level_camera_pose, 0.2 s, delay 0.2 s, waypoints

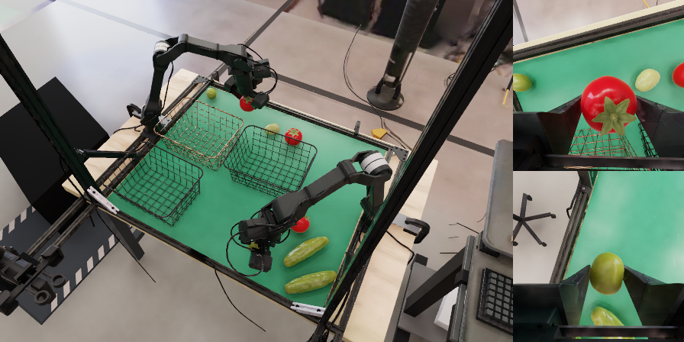R 2 1022 459, -31 95 6, 16 -1 99, 45. L -32 976 1055, 12 98 17, 77 1 -64, 68. Camera 1093, 0 81 59, 100 0 0
R501756365469595506516499599045 L492744514512598517577501436068

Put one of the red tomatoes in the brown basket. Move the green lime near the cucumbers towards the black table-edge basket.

R482752382469595505515499599000 L471730496516597520576501435027
